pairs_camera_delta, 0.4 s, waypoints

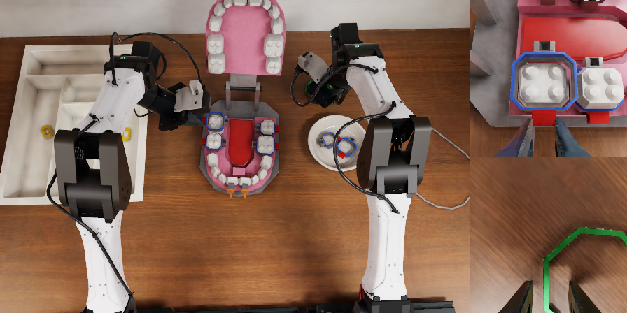R 210 -158 1018, -21 17 96, 68 -68 27, 25. L -86 -87 922, 66 30 69, -4 93 -36, 16. Camera 906, 1 -36 -93

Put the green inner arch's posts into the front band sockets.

R: position x=-3 y=+3 z=+5 rotation rx=-0.2 ry=-0.3 rz=-0.8 grip=-4 | L: position x=+0 y=+0 z=+0 grip=-15
